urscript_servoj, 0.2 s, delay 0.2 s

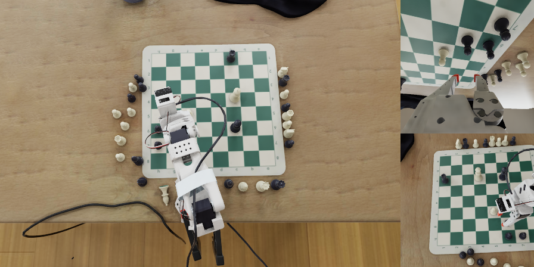R joints -14 -41 57 42 -269, 182 52 69, 51 13 -85, -21 98 2, 23. Camera 1 0 715, 20 -2 -98, -7 -100 1
servoj([-0.2489, -0.7230, 1.0019, 0.7383, -4.7023])
rq_move(204)

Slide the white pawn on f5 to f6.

servoj([-0.2079, -0.7015, 1.0370, 0.6722, -4.6959])
rq_move(202)
